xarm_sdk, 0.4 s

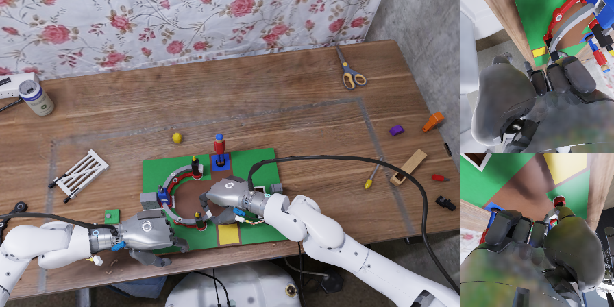R 416 40 79, -8 26 -96, -95 -31 0, 13, tips -62 -154 222, -63 -179 226, -24 -140 128, -9 -151 127, 10 -155 115. L 320 141 111, -12 -25 -96, 49 -86 16, 32, tips -68 152 208, -67 193 209, -31 151 116, -11 156 108, 6 158 101. Camera 112 38 1037, 45 -8 -89, -17 -98 0
right.set_servo_cartesian([416.3, 39.9, 79.2, 180.0, 15.7, -71.9])
right.set_gripper_position(116)
right.move_thumb(-61.9, -154.5, 222.3)
right.move_index(-62.7, -179.0, 226.0)
right.move_middle(-23.8, -140.1, 127.6)
right.move_ring(-8.9, -151.2, 126.9)
right.move_little(10.0, -154.8, 115.2)
left.set_servo_cartesian([319.7, 141.1, 110.7, 170.6, 13.0, 27.4])
left.set_gripper_position(284)
left.move_thumb(-67.6, 152.3, 208.1)
left.move_index(-66.8, 192.9, 208.8)
left.move_middle(-30.5, 151.2, 115.5)
left.move_ring(-10.7, 155.9, 108.2)
left.move_little(5.9, 158.2, 101.2)

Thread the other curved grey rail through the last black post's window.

right.set_servo_cartesian([420.1, 34.9, 78.1, 179.8, 15.2, -68.9])
right.set_gripper_position(0)
right.move_index(-62.6, -178.8, 225.9)
left.set_servo_cartesian([319.5, 141.2, 110.5, 170.6, 13.0, 27.4])
left.set_gripper_position(291)
left.move_thumb(-67.6, 152.5, 208.1)
left.move_index(-66.7, 192.8, 208.7)
left.move_ring(-10.8, 155.9, 108.1)
left.move_little(5.9, 158.3, 101.1)
